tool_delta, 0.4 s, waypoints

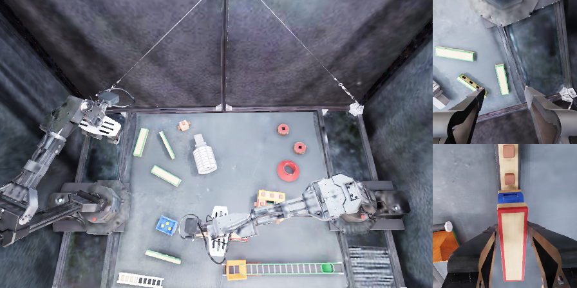R -4 984 85, -1 100 0, 9 0 100, 31. L -385 820 377, 0 100 0, -94 0 34, 56. Camera 1056, -2 92 40, 100 2 0

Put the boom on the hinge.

R500500503500500500469 L500500500500500500501
